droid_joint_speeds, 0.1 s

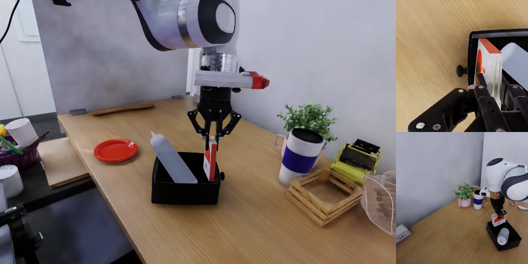R joints 12 34 -6 -105 -9 129 -38, 599 23 131, -15 -22 -96, -77 64 -2, 20. Camera 246 -275 399, 63 63 -45, 74 -67 9

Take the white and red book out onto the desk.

[-0.24, -0.50, 0.09, -0.40, 0.26, 0.15, -0.44, 1.00]
